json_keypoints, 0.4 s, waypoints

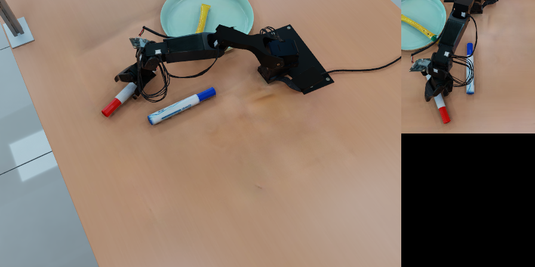R 237 -91 20, 43 -19 -88, 37 -85 36, 34. Camera 306 280 539, -23 -39 -89, -87 50 0
{"arm": {"points": [184.5, -68.8, 126.0, 226.6, -68.3, 10.5, 246.5, -114.2, 30.0]}}

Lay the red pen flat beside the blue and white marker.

{"arm": {"points": [184.7, -70.5, 122.3, 233.7, -84.6, 13.2, 241.1, -101.6, 20.6]}}
